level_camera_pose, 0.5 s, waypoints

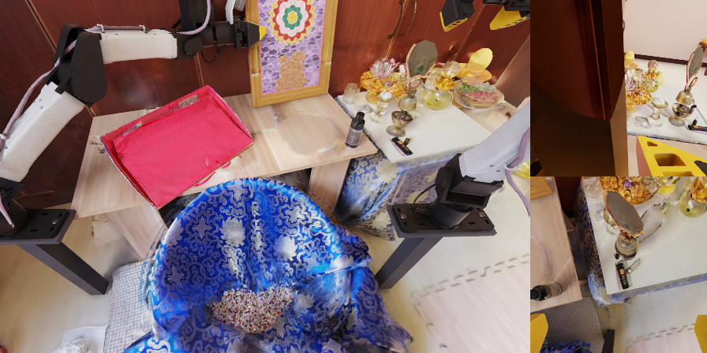R 430 189 598, -1 87 49, 100 -1 5, 94. L -11 277 812, 94 2 35, 35 -12 -93, 19. Camera 507, 1 74 67, 100 -1 0
R607547400499587549600499505094 L497569453594502535535488407019

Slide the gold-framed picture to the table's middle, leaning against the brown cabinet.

L496569452594502533533489406000
